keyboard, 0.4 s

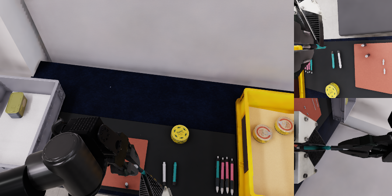R -3 786 236, -33 5 94, 87 -37 33, 10. L -31 730 247, 39 92 -1, 17 -6 98, 12. Camera 1001, 0 83 55, 100 0 0

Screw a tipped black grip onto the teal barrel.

R> x10 L> d2 f5 x12
